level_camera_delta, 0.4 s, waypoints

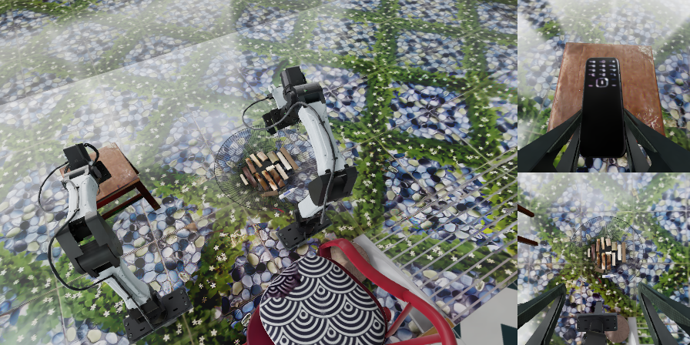R 76 743 659, -23 89 39, 87 1 49, 98. L -588 890 535, -41 78 47, 76 1 65, 50. Camera 1205, 0 85 53, 100 0 0

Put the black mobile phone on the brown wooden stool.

R500500500 L459521506506504505493
